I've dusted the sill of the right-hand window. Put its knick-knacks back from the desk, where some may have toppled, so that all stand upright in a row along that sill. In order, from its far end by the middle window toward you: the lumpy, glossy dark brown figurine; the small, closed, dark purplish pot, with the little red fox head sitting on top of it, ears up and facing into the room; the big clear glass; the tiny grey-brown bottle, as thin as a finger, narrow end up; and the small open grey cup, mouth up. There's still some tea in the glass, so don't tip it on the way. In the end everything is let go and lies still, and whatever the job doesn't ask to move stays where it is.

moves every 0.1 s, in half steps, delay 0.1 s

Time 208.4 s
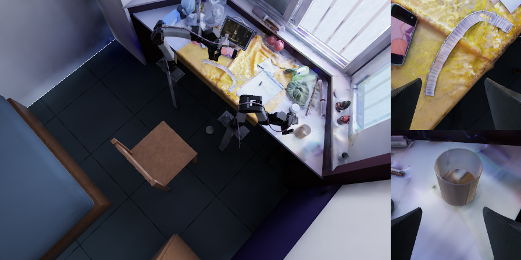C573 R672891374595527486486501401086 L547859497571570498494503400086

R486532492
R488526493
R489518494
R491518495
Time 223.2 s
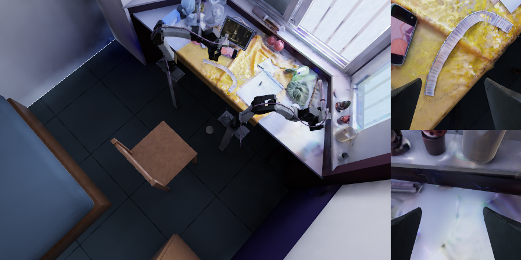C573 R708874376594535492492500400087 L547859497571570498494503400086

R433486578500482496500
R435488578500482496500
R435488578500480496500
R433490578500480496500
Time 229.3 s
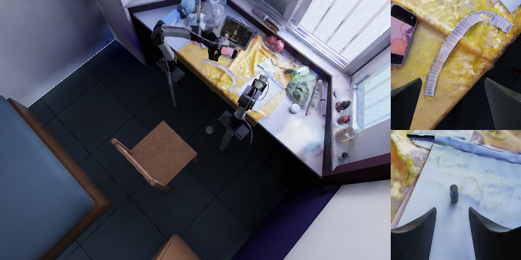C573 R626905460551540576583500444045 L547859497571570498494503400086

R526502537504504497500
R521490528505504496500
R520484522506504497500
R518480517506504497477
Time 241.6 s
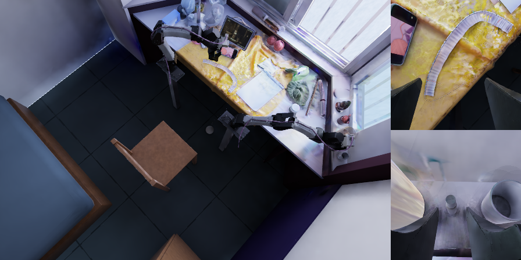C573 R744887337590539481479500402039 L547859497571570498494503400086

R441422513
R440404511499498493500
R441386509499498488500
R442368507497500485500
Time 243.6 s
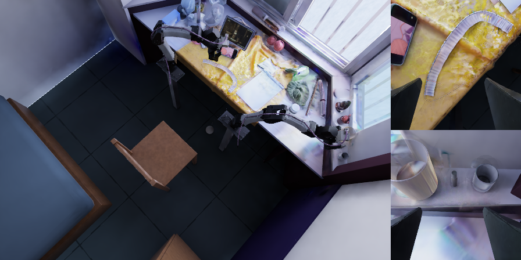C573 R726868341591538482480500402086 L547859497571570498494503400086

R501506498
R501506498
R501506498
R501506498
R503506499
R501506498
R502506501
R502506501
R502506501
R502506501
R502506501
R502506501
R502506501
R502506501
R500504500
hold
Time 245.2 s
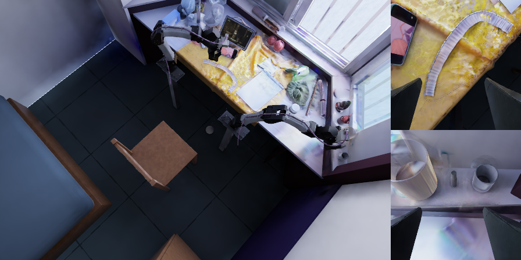C573 R726868341591538482480500402086 L547859497571570498494503400086

hold
hold
hold
hold
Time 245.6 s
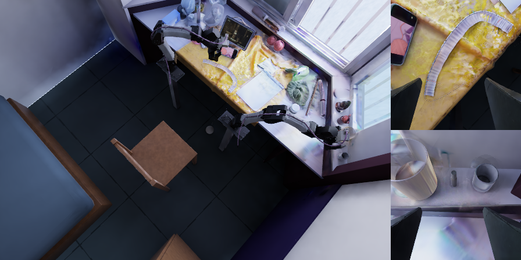C573 R726869341591538482480500402086 L547859497571570498494503400086

hold
hold
hold
hold
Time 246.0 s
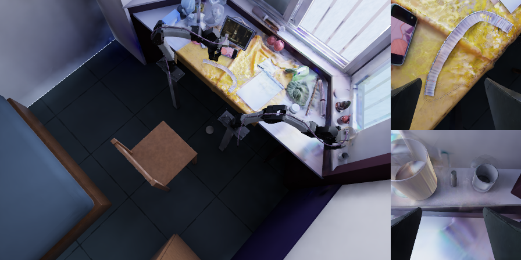C573 R726869341591538482480500402086 L547859497571570498494503400086

hold
hold
hold
hold
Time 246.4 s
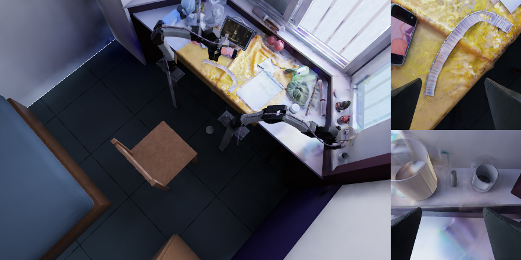C573 R726869341591538482480500402086 L547859497571570498494503400086

done
